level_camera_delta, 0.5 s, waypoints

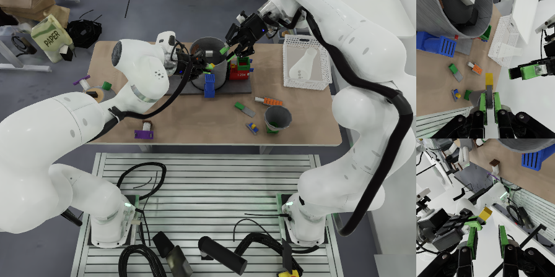R 79 704 671, -75 51 -42, 60 79 -13, 29. L 12 717 614, 71 59 38, 51 -81 29, 9. Camera 1009, 2 91 43, 100 -2 0

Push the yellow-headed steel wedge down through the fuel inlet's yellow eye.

R517502497538489547499 L498506502516519479492
